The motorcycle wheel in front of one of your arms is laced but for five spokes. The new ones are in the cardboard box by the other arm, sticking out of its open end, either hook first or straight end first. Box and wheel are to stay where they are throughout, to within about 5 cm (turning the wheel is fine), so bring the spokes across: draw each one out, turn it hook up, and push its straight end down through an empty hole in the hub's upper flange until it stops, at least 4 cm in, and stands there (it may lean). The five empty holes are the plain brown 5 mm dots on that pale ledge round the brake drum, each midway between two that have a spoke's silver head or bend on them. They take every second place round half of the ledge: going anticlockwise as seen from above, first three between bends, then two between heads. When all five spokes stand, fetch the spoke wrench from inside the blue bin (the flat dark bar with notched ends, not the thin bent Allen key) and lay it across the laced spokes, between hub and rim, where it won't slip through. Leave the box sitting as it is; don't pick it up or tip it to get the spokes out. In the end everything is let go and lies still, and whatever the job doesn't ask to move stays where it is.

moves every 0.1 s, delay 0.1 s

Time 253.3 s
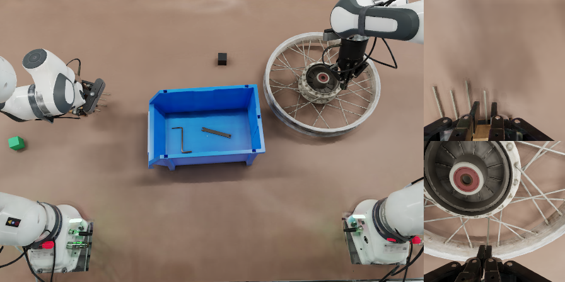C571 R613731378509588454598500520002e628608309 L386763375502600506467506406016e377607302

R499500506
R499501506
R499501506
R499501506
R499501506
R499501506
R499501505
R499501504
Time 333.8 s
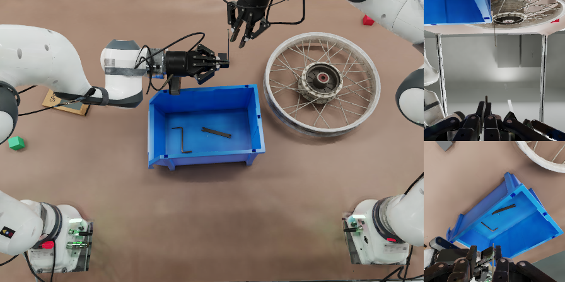C571 R519686390469587461578500438026e609619319 L513694379600500501499499600002e394613307

L498510511
L498510511
L498510511
L498510511
L498509510
L499506508
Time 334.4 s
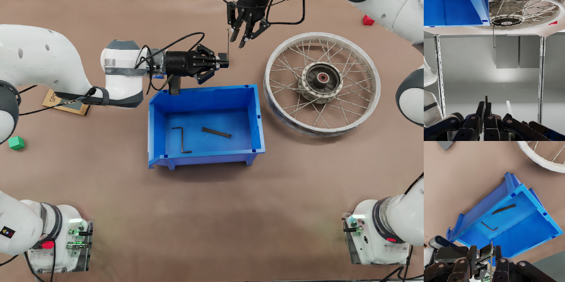C571 R519686390469587461578500438026e609619320 L512696381600501503497500600002e394614308

L499503505
hold
hold
L500499498
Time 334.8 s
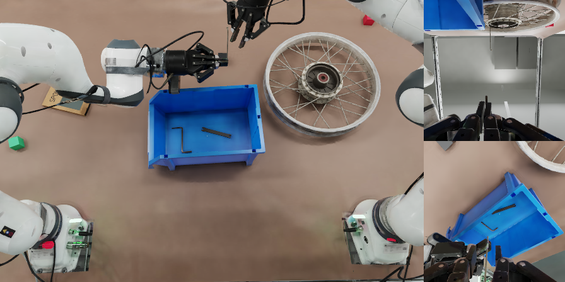C571 R519686390469587461578500438026e608619319 L512697382600501503497500600002e394614309

L500499497
L500499497
L500499497
L500499498
L500499498
R495501494 L500499498
R489502488 L500499498
R485503483 L500499498
R483504480
R485503480
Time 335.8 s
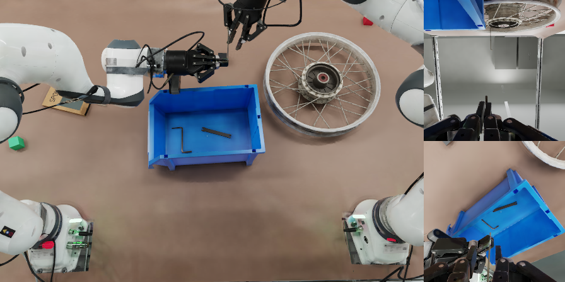C571 R515686387468586460579501439026e608619319 L512697382600501503497500600002e394614309

R488501480
R492499483500503498500
R495498484500503498500
R499497487500503498500
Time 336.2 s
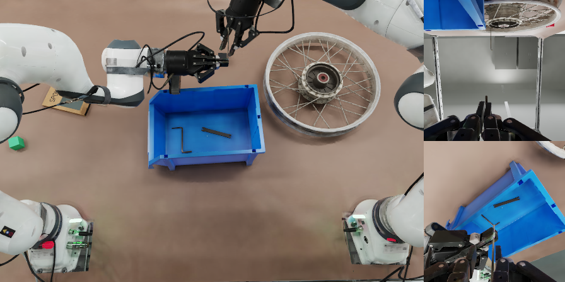C571 R510688383468586460580501440026e607619318 L512697382600501503497500600002e394614309

R502497490500503498500
R503497492500503498474
R504497493500503498474
R504497494500502498476
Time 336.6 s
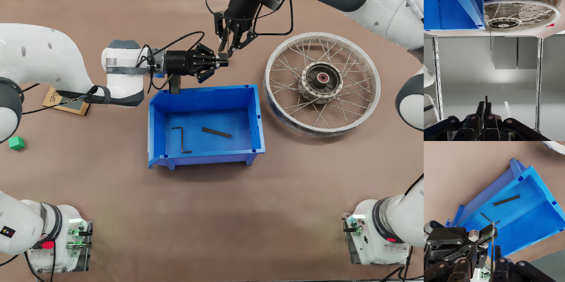C571 R510688382468586460579501439008e607618317 L512697383600501503497500600002e394614309

R502497495501502498492 L500499497
R501497495 L501499496
R501498495 L501500496
R501498496 L501500496
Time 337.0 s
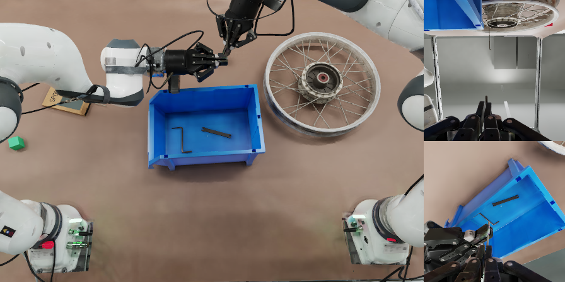C571 R511687382468586460579501439002e607617317 L512696383600501503497500600002e394614309

R500499496 L501500496
R500499496 L501500496
R500499496 L501500497
R500499496 L501500497
R500499496 L501500497500501500515
R500499496 L500500497500501500515
R500499497 L500501497500501500515
R501499498
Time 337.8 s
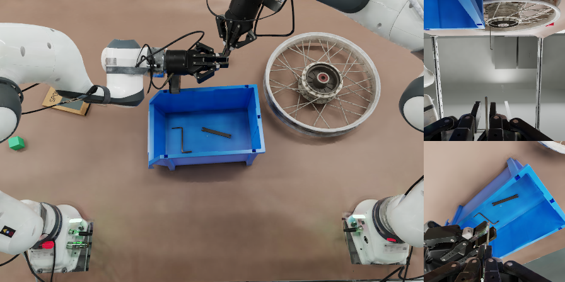C571 R510687380469586461578500438002e607617316 L513696382600501503497500600017e394614309

R504500501 L498501500
R506501503 L498501500
R507501504 L498501500
R506501504 L498501500
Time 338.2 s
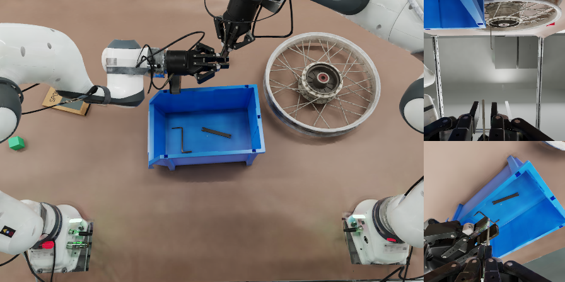C571 R509687380469586461578500437002e607617315 L513696382600501503497500600017e394614309

R505501503 L498501500
R504501501 L498501500
R504501501 L498501500
R504500501 L491501500
R504500501 L484501500
R504500501 L478501499
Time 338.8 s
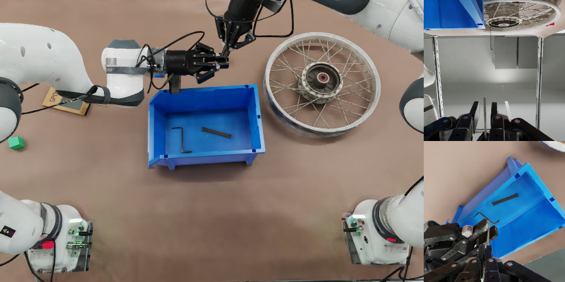C571 R510687380469587461578500437002e607617315 L512697382600501503497500600017e394614309

R504500501 L475499497
R504500501 L473498496
R504500501 L473497496
R503500501 L480497496
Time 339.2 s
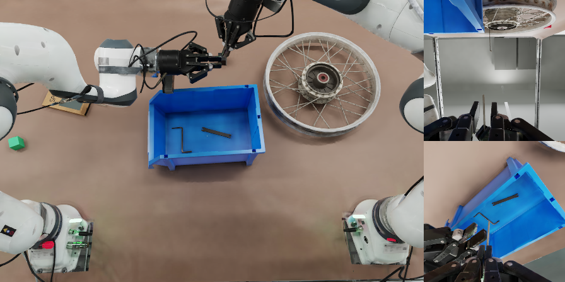C571 R510687381469587461578500437002e607617315 L505697383600502503497500600017e392613308

R503500500 L487497495
R502501500 L494497495
L497498495
L497498496
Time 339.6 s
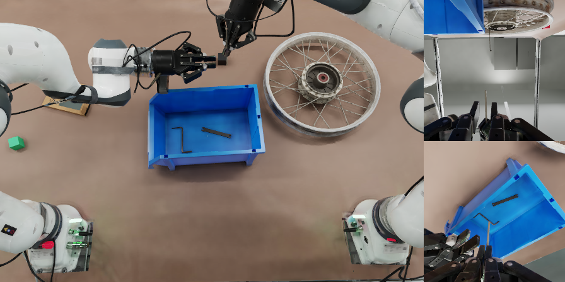C571 R510687381469587461578500437002e607617315 L503697383600502503497500600017e390612307

L497498496
L497498496
L497499497
L497499499
hold
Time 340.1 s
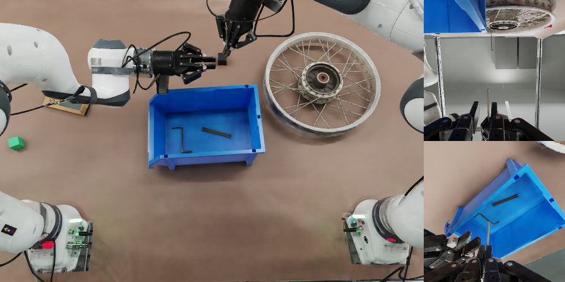C571 R510687381469587461578500437002e607617315 L502696382600501503497500600017e390612307

hold
hold
hold
R522508499500492500498 L483502497510501505500
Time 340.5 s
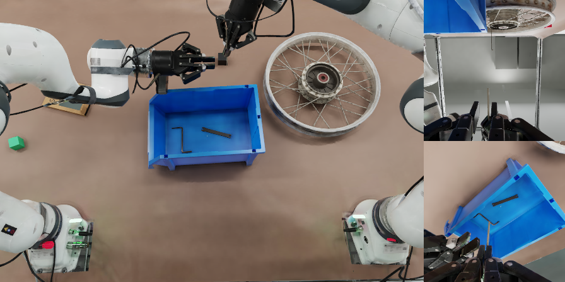C571 R510687381469587461578500437002e608616315 L502696382600501502498500600017e389611306

R543516499500485500498 L466503495521503509500
R562522499501479500498 L450505493533505515500
R571524499501478500498 L441505492542505520500
R573523498501477500498 L439505491547507522500
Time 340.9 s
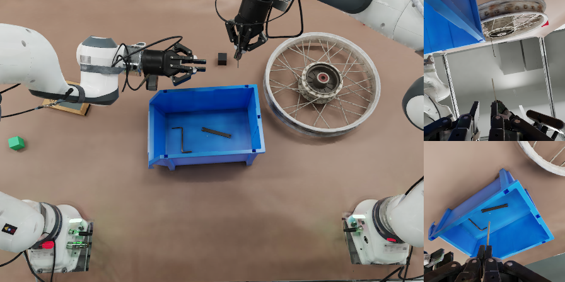C571 R525693381477587457588500453002e610616315 L490699380599513498506472596017e386608301

R571522496501477500498 L441505488548509522500
R569522494501477500498 L442508487548513522500
R568522494501476500498 L443511489548516522500
R568522494502476500498 L443514492547519522500
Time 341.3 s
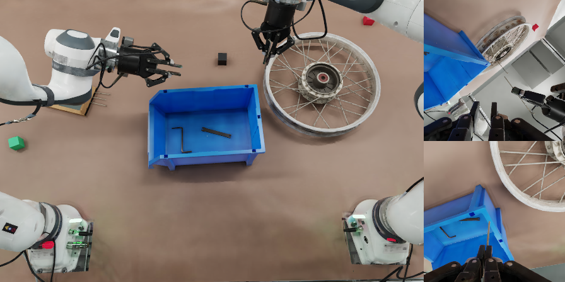C571 R547701381488587453597500477002e615613315 L472702376593537498529433568017e380602290

R568522495502476500498 L443515494546521522500
R568522495502476500498 L443517497544524521500
R568522495502477500498 L444518498542527521500
R568522496502477500498 L444519500540530521500
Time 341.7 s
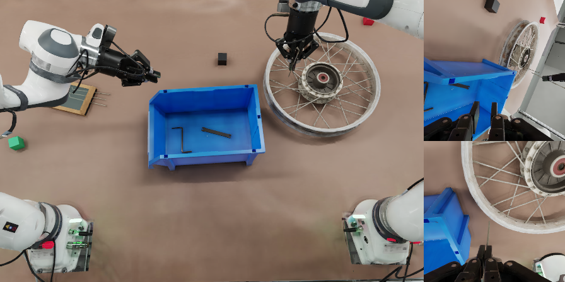C571 R568708381501588452600500502002e618611313 L454708373581559497558422522017e375600281

R567523497502477500498 L445520503539532521500
R563525498503477501498 L445521505537534521500
R559527498503478501498 L446522506535536521500
R540532498503485501498 L446523508532539520500
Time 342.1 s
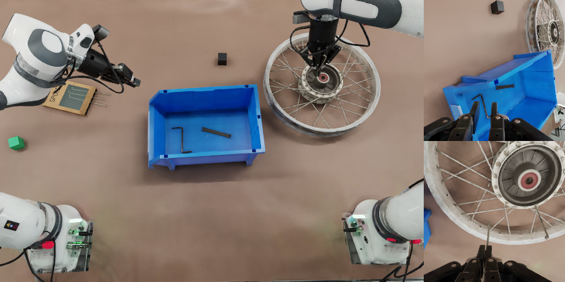C571 R589716380513588454597500526002e621609310 L436716373563577496573439469017e373599277

R522535497503491501498 L447524510530541520500
R508532498503495501498 L447525512528542520500
R501526501503497500498 L448527514526543520500
R498516504 L450529516523544520500
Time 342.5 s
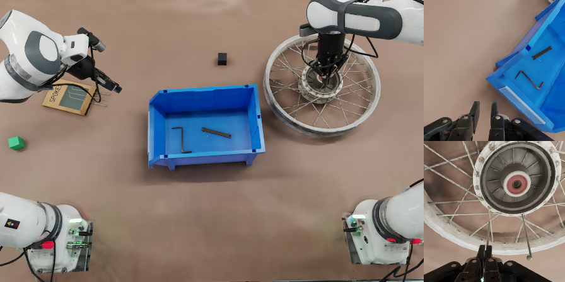C571 R596725378515588455594500533002e623608309 L416725373540591496554473421017e372599277

R497509506 L452531517520544520500
R496505507 L455534520517543520500
R495504508 L457536522515543519500
R495504507 L462538523513540518500
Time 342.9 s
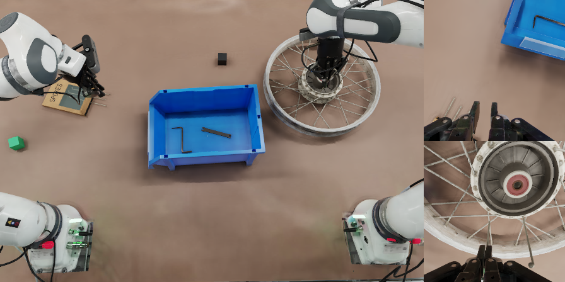C571 R596726378515588456594500533002e623608309 L402733374521598498521494402017e373600279

R495504507 L465538523511537516500
R495504507 L472539521509531513500
R495504507 L477539519508526511500
R496504507 L485539517506518508500
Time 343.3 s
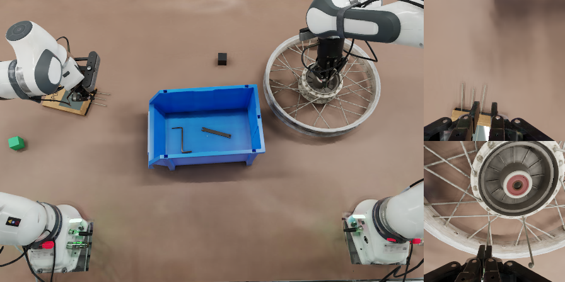C571 R596726378515589456594500533002e623608309 L391743377506600502486503401017e374601287

R496503506 L491539516505512505500
R496503504 L497528515504507503500
R497503503 L500518514503504502500
R498503503 L502508513502502501500
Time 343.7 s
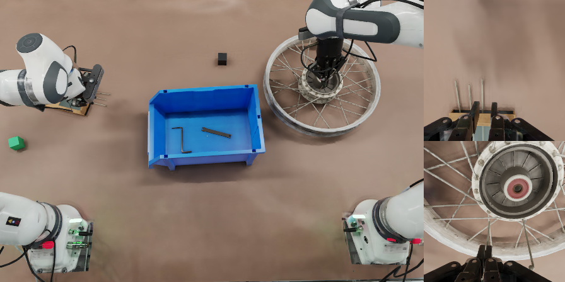C571 R595726379516589457594500534002e623608309 L388753377502600504476504403017e375603293

R498503503 L503502514
R498503503 L503500514
R498503503 L503500514
R498502503 L503500514
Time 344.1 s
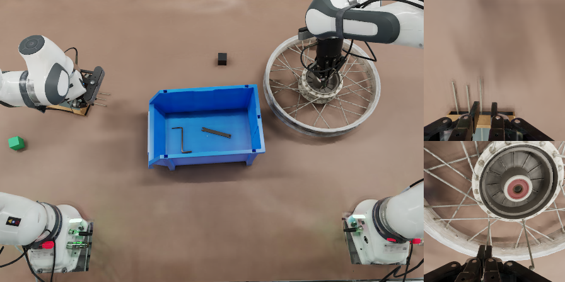C571 R595727379516589458594500534002e623609310 L388753377502600504475504403016e375604295

R498502503 L503500514
R499501503 L503500514
R500500503 L503501513
R500499503 L503502510
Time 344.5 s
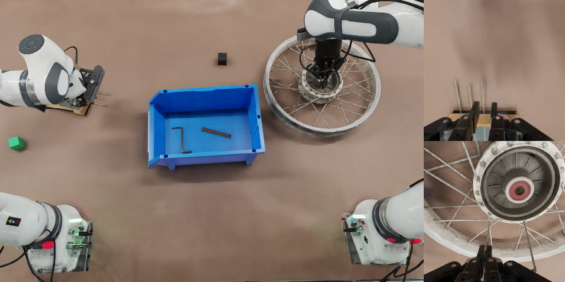C571 R595727379516589458594500535002e622609310 L389752379502600505475506403016e375604295

R500499503 L502504507
R500499503 L502504504
R500499502 L502504503
R499499502 L502503503
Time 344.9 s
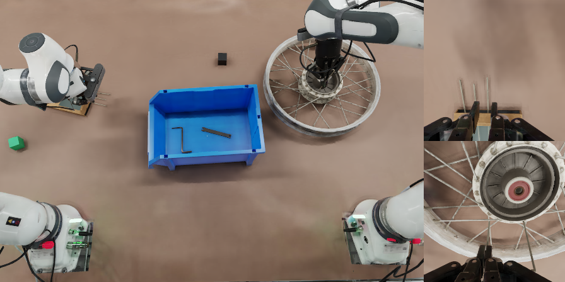C571 R595727379516589458594500534002e623609310 L389753380502600506475506403016e375604296

R499499502 L502503503
R499499501 L502502503
L502503503
L502503503
L502503503
L502503503
L502503503
L502502502
L502502501
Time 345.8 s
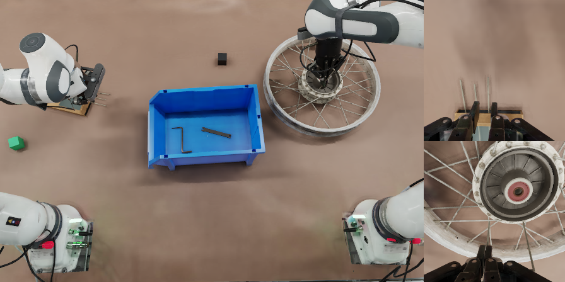C571 R595727379516589458594500534002e623609310 L389753381501600506475506403016e376604296

L502501501
hold
hold
hold
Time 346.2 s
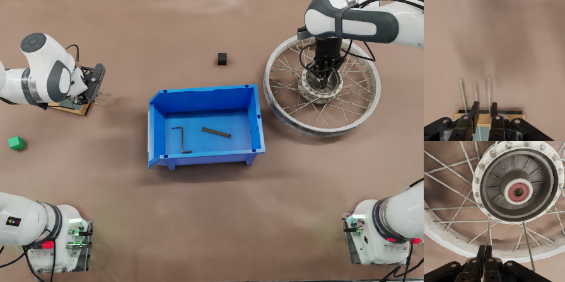C571 R595727380516589458594500534002e623609310 L389753381501600506475506403016e376605297

hold
R500503499 L502506499
R501506499 L502512499
R501508499 L501517499
R501510499 L501521499
R501509500 L501521499
R500509501 L501520499
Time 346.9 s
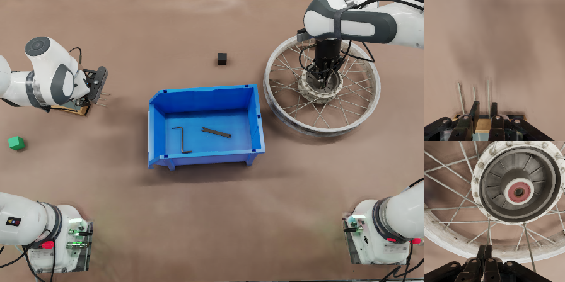C571 R595729379516589456594499534002e622610311 L389758381500600506474506404016e377606301

R500508502 L501516500
R500507502 L500513501
R500505502 L499507501
R500504502 L499503501
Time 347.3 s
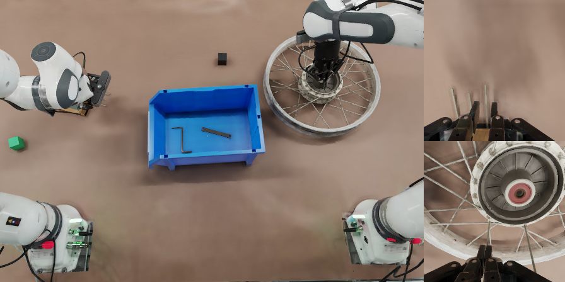C571 R595731379516588456594499534002e622610312 L389763380500600506473506404016e378608305

R500503502
R500503502
R500503500
R500502499
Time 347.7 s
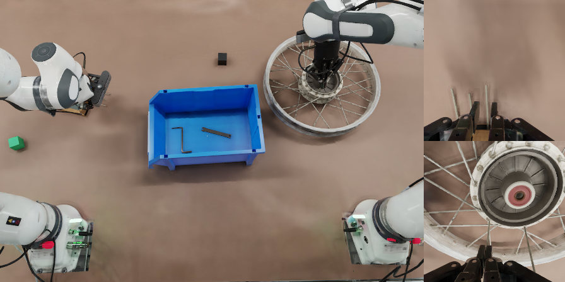C571 R595731380516589457594500534002e622610312 L389763381501600506474506404016e378609305

R501502498
R501501497
R501501497
R501501497
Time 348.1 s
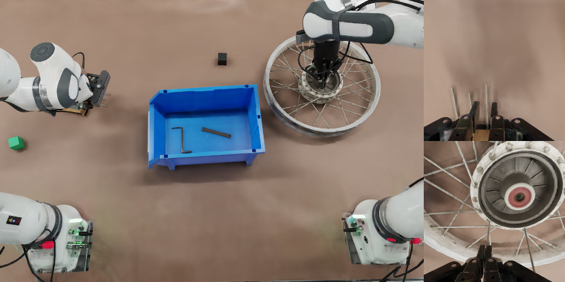C571 R595731380516589457594500534002e622610312 L389763381501600506475506403016e377609306

R501501497
R501501497
R501501497
R501500497
R501500498
hold
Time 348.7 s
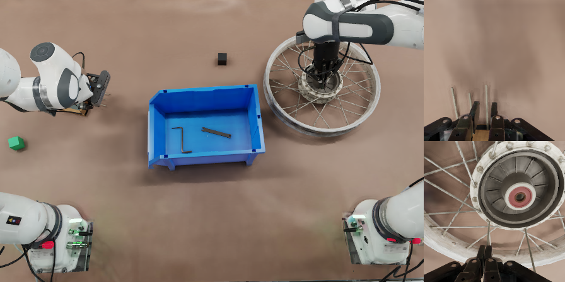C571 R595732380516589457594500534002e622610312 L389763381501600506475506403016e377609306

R500498499
R500498499
R500498499
R500498499
R500498499
R500498499
R500498499
R500498499
R500498499
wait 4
